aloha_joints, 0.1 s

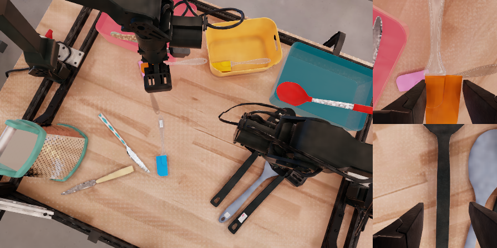R joints 1 99 71 -64 0 107, -2 -161 96, 1 -1 -100, -30 -96 1, 37. L joints 20 100 75 -66 0 -10, 101 172 107, 0 1 -100, -87 -49 0, 30. Camera -102 6 700, 15 6 -99, 39 -92 0
[0.348, 1.749, 1.307, -1.160, -0.005, -0.178, 0.38, 0.011, 1.725, 1.236, -1.109, 0.004, 1.874, 0.47]

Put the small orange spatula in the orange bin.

[0.390, 1.813, 1.431, -1.139, 0.007, -0.131, 0.00, 0.011, 1.725, 1.236, -1.109, 0.004, 1.874, 0.47]
